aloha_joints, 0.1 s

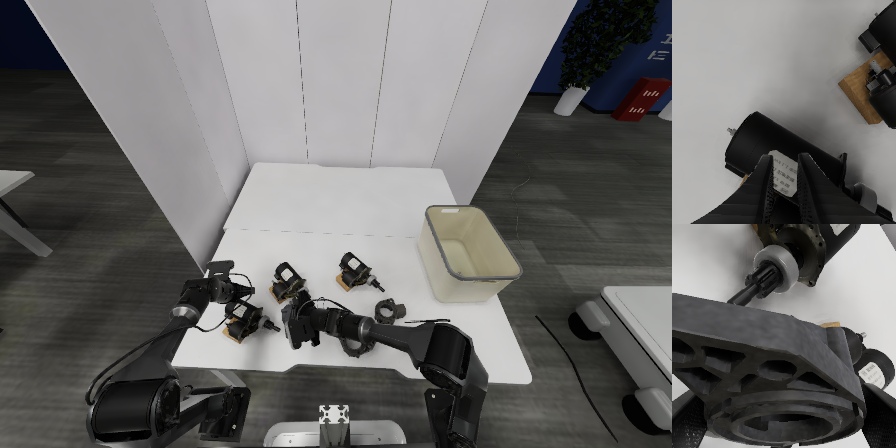R joints 64 109 -69 -26 11 -35, 240 136 137, 37 59 -72, 72 31 63, 82. L joints 6 72 -43 -2 39 0, 286 344 170, 44 6 -89, 13 -99 0, 13. Camera -99 9 913, 69 3 -72, 5 -100 2
[0.108, 1.252, -0.744, -0.035, 0.678, 0.008, 0.13, 1.125, 1.905, -1.204, -0.454, 0.187, -0.606, 0.82]

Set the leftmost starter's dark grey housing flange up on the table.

[0.105, 1.252, -0.743, -0.033, 0.672, 0.008, 0.12, 1.182, 1.936, -1.287, -0.436, 0.406, -0.954, 0.41]
